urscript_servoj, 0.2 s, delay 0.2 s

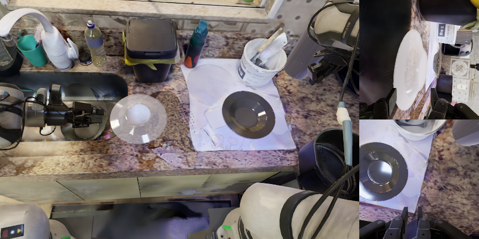R joints -21 -15 -6 -137 -8 125 -37, 413 -533 285, 2 -10 -99, 24 -96 10, 19. L joints 10 36 6 -135 -79 100 79, 415 176 48, 10 -96 -27, 6 -26 96, 57. Camera -16 0 844, 46 -13 -88, -7 -99 11
servoj([-0.3662, -0.2644, -0.0972, -2.3928, -0.1355, 2.1847, -0.6426]) # right
rq_move(200) # right
servoj([0.1712, 0.6275, 0.1096, -2.3554, -1.3766, 1.7497, 1.3713]) # left
rq_move(93) # left

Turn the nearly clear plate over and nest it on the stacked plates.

rq_move(201) # right
servoj([0.2379, 0.7896, 0.1016, -2.2323, -1.3554, 1.6311, 1.4506]) # left
rq_move(96) # left
